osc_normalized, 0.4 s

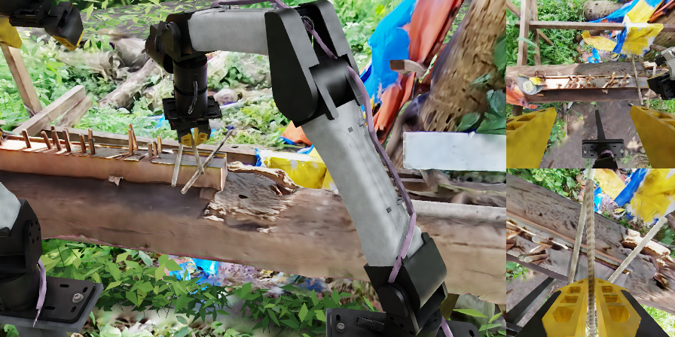R 330 96 107, 22 12 -97, 40 -92 -2, 8. L 279 322 311, 47 0 -88, -1 -100 -1, 94. Camera -340 -114 516, 82 11 -57, 13 -99 0

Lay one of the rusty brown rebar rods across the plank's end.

[0.002, 0.007, -0.046, -0.011, -0.002, -0.438, 1.00, 0.000, 0.000, 0.000, 0.000, 0.000, 0.000, -1.00]
